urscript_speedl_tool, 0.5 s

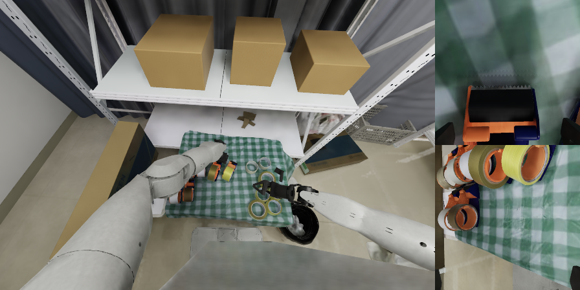R 212 745 192, -66 67 34, 71 70 0, 89. L 4 951 432, 2 100 1, 95 -1 -31, 76. Base. Camera 1007, -1 86 51, 100 1 0

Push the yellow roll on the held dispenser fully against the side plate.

speedl(in_tool([0.000, 0.000, 0.000, 0.00, 0.00, 0.00]), a=5) # right
rq_move(0) # right
speedl(in_tool([0.003, 0.003, -0.148, 0.01, 0.09, 0.01]), a=5) # left
rq_move(39) # left
set_base([0.000, 0.000, 0.000])
